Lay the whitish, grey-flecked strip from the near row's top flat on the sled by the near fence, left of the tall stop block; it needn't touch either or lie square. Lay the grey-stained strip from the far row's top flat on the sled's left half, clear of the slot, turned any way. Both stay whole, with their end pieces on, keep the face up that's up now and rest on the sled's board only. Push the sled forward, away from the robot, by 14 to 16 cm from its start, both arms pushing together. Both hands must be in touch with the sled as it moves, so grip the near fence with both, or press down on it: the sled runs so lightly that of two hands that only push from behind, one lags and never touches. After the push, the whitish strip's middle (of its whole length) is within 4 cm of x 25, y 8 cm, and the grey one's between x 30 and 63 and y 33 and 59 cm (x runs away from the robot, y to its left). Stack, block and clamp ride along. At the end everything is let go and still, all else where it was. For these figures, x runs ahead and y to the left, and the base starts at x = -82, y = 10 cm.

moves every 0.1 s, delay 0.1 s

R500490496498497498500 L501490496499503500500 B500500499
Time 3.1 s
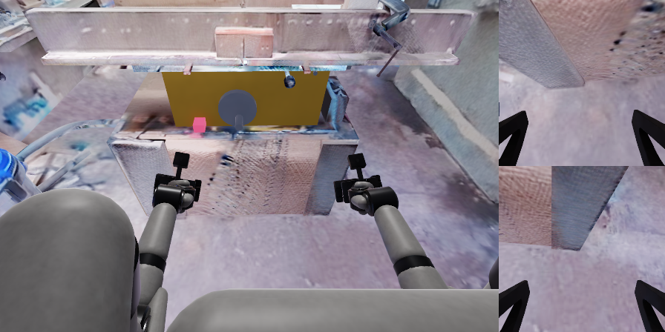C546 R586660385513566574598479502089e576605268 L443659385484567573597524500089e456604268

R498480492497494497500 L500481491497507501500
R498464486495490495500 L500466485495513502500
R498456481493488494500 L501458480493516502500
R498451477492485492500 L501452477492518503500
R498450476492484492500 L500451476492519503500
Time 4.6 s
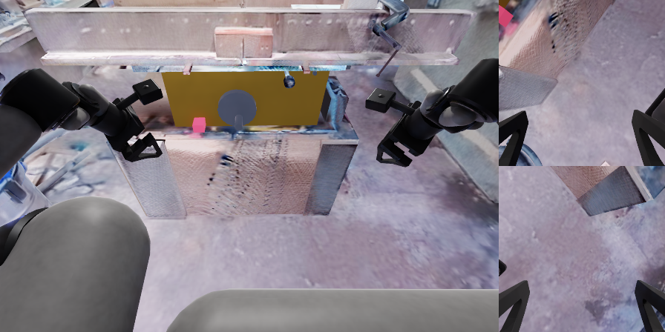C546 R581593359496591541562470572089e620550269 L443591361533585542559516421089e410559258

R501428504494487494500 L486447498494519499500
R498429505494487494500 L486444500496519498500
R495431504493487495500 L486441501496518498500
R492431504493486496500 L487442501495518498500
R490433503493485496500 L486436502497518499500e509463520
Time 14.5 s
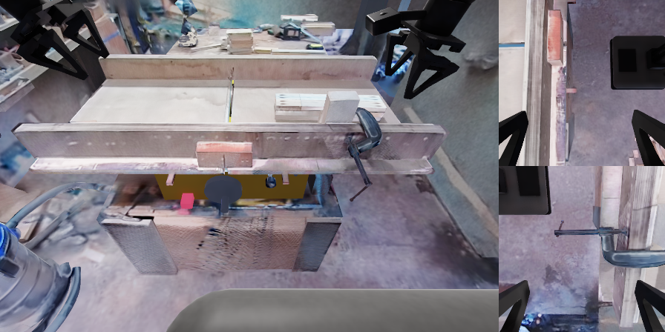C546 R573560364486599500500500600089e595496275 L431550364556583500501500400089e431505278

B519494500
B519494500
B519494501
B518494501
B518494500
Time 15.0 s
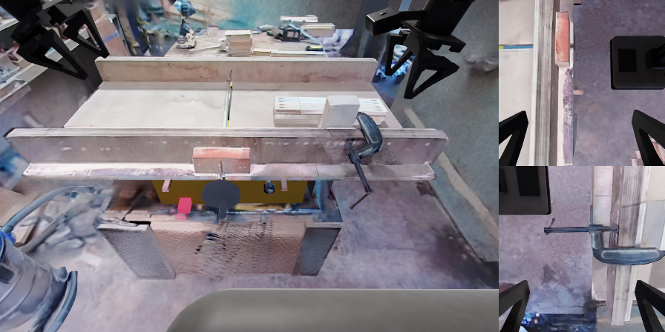C546 R573560364486599500500500600089e595496275 L431550364556583500501500400089e431505278

B518494500
B519494500
B519493500
B519493500
B519493501
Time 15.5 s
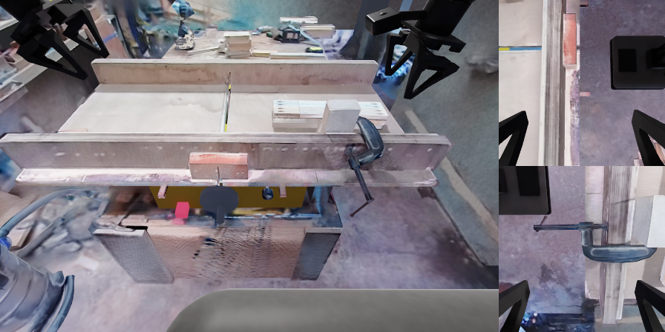C546 R573560364486599500500500600089e595496275 L431550364556583500501500400089e431505278

B518494501
B518494500
B518494500
B518494500
B519494501
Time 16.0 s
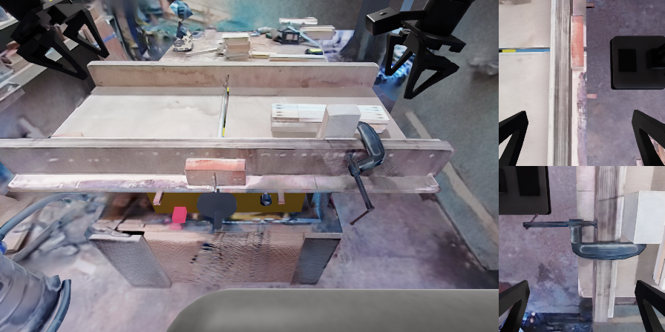C546 R573560364486599500500500600089e595496275 L431550364556583500501500400089e431505278

B519494501
B519494500
B519494500
B518494500
B518494501
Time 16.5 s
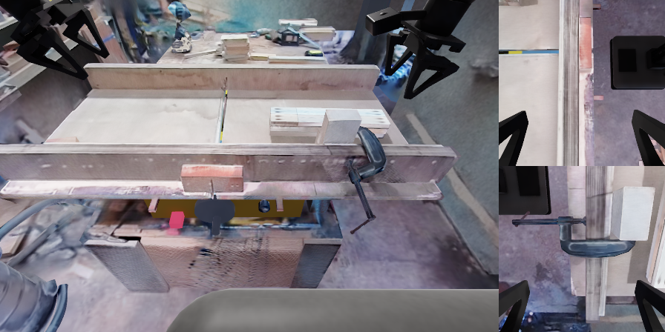C546 R573560364486599500500500600089e595496275 L431550364556583500501500400089e431505278

B518494501
B518494500
B519494500
B519494500
B519494500
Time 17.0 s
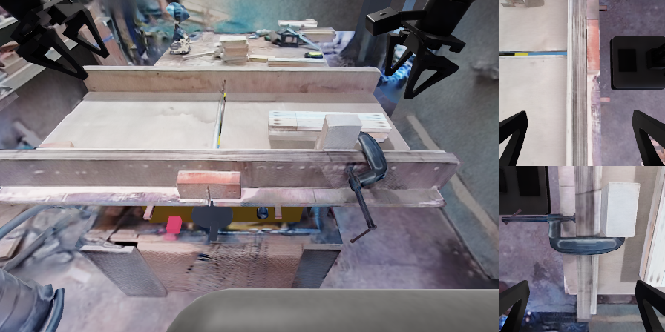C546 R573560364486599500500500600089e595496275 L431550364556583500501500400089e431505278

B519494500
B518494501
B518493501
B518493500
B519493500
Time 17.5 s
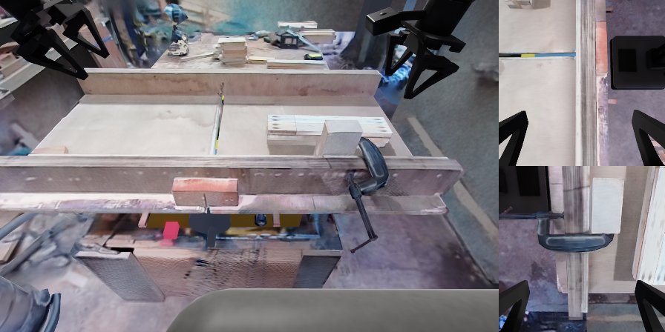C546 R573560364486599500500500600089e595496275 L431550364556583500501500400089e431505278

B519494500
B519494501
B519494501
B518494500
B518494500
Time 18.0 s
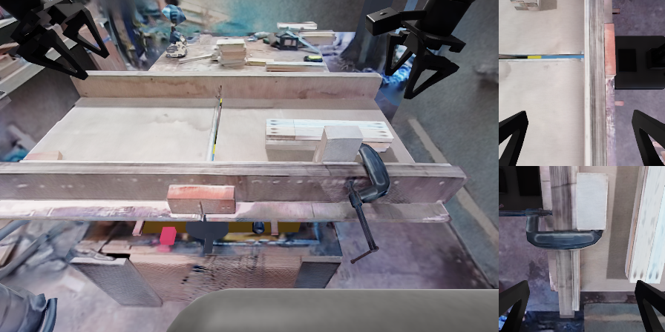C546 R573560364486599500500500600089e595496275 L431550364556583500501500400089e431505278

B518494500
B519494500
B519494500
B519494501
B519494501
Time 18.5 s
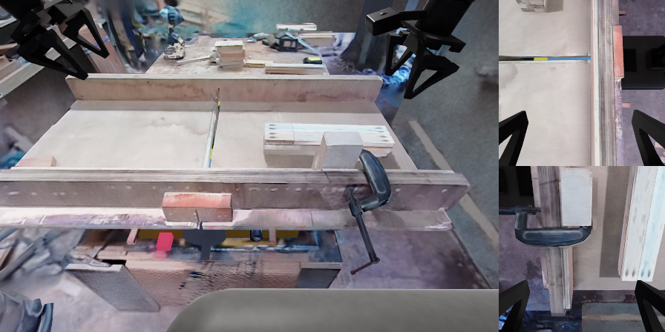C546 R573560364486599500500500600089e595496275 L431550364556583500501500400089e431505278

B518494500
B518494500
B518494500
B518494500
B519494501
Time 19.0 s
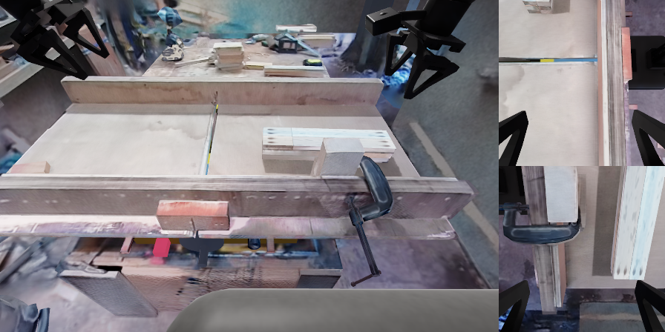C546 R573560364486599500500500600089e595496275 L431550364556583500501500400089e431505278

B519493501
B519493500
B519493500
B519494500
B518494501
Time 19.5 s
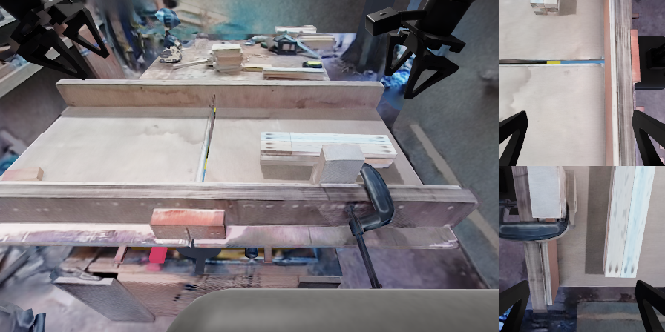C546 R573560364486599500500500600089e595496275 L431550364556583500501500400089e431505278

B518494500
B518494500
B518494501
B519494500
B519494500
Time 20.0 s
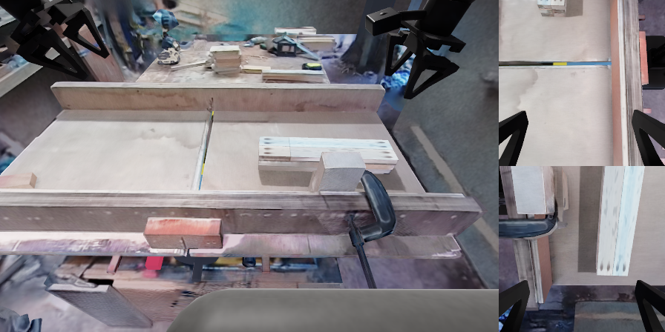C546 R573560364486599500500500600089e595496275 L431550364556583500501500400089e431505278

B519494501
B519494501
B518494500
B518494500
B518494500
